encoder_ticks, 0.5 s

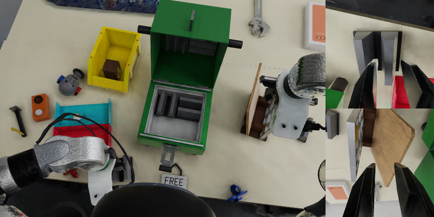R joints -111 -63 82 50 -16 -84 64, 346 -214 193, 25 0 -97, 9 100 2, 18. L joints -53 73 -55 -29 22 -22 -74, 183 136 38, 1 -9 -100, -20 98 -9, 24. Camera 81 -3 683, 40 4 -92, 11 -99 0
788,1328,2983,2621,1867,1092,2780,18,1447,2881,1423,1715,2293,1802,1212,24

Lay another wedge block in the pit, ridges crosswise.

788,1328,2983,2621,1867,1092,2780,17,1453,2872,1415,1722,2311,1804,1220,22
